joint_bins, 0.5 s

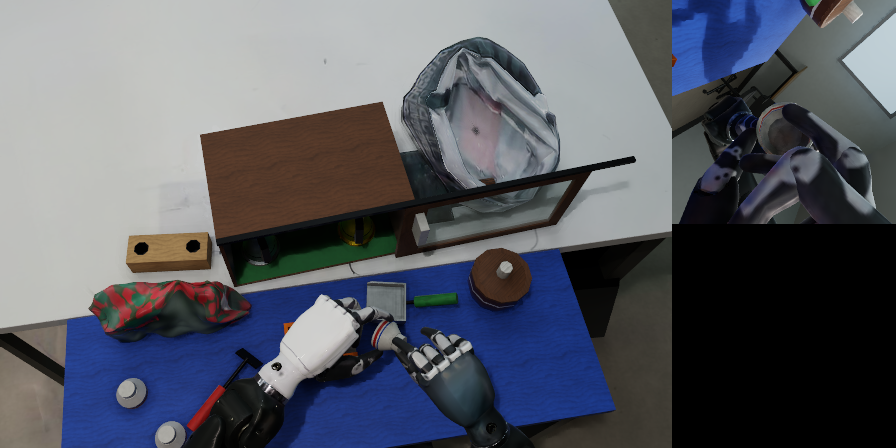R joints -5 -21 31 -8 -71 0 -41, 376 -72 131, 38 91 -17, 13 13 98, 21, tips -74 90 151, -80 134 160, -83 101 130, -110 121 131, -97 103 84. L joints -24 16 -34 -8 35 -4 -6, 393 -56 126, -22 -94 -25, 65 -34 68, 43, tips 66 91 156, 70 153 161, 74 111 130, 101 133 132, 88 112 84. Camera 140 38 957, 46 -5 -89, -11 -99 0

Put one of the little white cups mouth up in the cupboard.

128 128 128 128 128 129 129 142 128 124 129 127 134 129 128 128 128 128 128 128 128 128 128 127 128 128 128 128 129 128 78 128 128 128 128 128 128 128 128 128 128 128 128 128 128 128
